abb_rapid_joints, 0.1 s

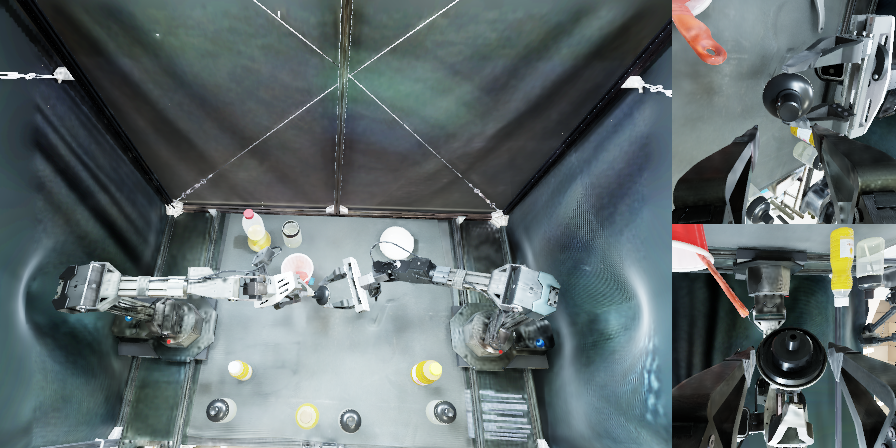R joints -22 2 31 96 32 66, 68 27 203, -23 88 -43, -97 -25 0, 55. L joints 4 -21 30 13 38 -108, 51 81 246, 18 -66 -73, 19 -70 68, 40. Camera -221 8 1250, 44 -1 -90, 3 -100 2
T_ROB_R: MoveAbsJ [-22.2,2.1,30.7,96.1,32.0,66.3], vmax, fine, tool0;
T_ROB_R: g_MoveTo 54.9;
T_ROB_L: MoveAbsJ [4.5,-20.5,30.3,12.6,38.2,-108.2], vmax, fine, tool0;
T_ROB_L: g_MoveTo 40.5;

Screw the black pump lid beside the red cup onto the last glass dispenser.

T_ROB_R: MoveAbsJ [-22.2,2.8,30.2,95.7,32.3,66.8], vmax, fine, tool0;
T_ROB_R: g_MoveTo 33.7;
T_ROB_L: MoveAbsJ [4.3,-20.6,30.2,13.0,38.4,-108.2], vmax, fine, tool0;
T_ROB_L: g_MoveTo 39.9;
